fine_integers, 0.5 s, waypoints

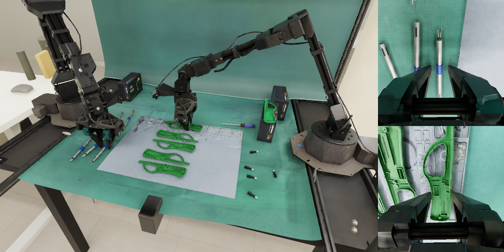R 38 8 22, 1 -1 -100, 100 1 1, 31. L -140 249 14, 0 0 -100, 2 -100 0, 26. Camera -630 -188 493, 79 22 -57, 27 -96 -1
3824,761,2246,22040,22261,15,3093,-14000,24942,1448,31401,290,-3,2604

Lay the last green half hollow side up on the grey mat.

3825,663,1985,21978,22265,-50,2292,-14018,24960,1415,31405,193,-22,2234
